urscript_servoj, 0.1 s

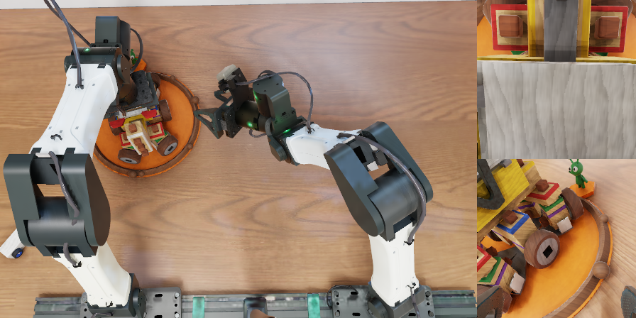R joints 31 124 64 34 -30 8, 421 96 93, 42 83 -37, 77 -54 -34, 75. L joints -2 112 87 -53 -3 -16, 418 262 115, 23 7 -97, 28 -96 0, 72. Camera 23 33 887, 32 0 -95, -1 -100 0
servoj([0.5481, 2.1593, 1.1165, 0.5993, -0.5318, 0.1418]) # right
rq_move(45) # right
servoj([-0.0384, 1.9465, 1.5264, -0.9247, -0.0598, -0.2827]) # left
rq_move(52) # left

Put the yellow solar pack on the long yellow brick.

servoj([-0.0380, 1.9727, 1.5003, -0.9186, -0.0596, -0.2819]) # left
rq_move(168) # left
